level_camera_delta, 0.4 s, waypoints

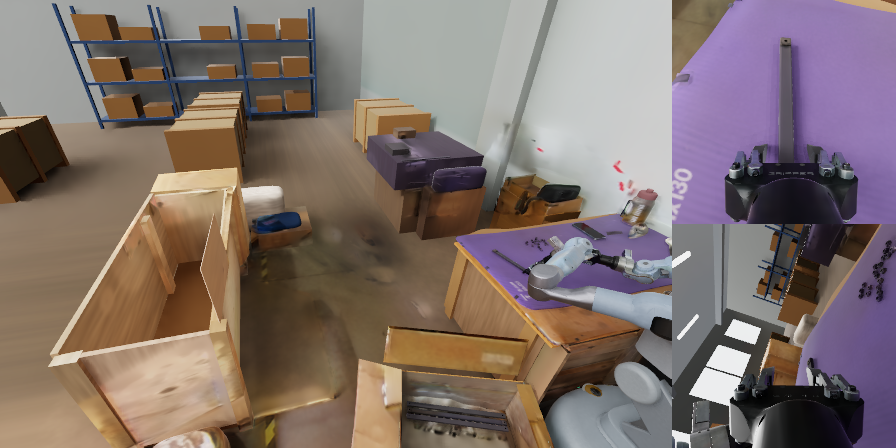R 1194 956 1278, -81 6 59, 23 95 23, 44. L 1006 1067 1256, -24 85 47, 89 0 46, 54. Camera 1718, 0 53 85, 100 0 0

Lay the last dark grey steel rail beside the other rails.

R500500500500500500502 L499501499500499500446
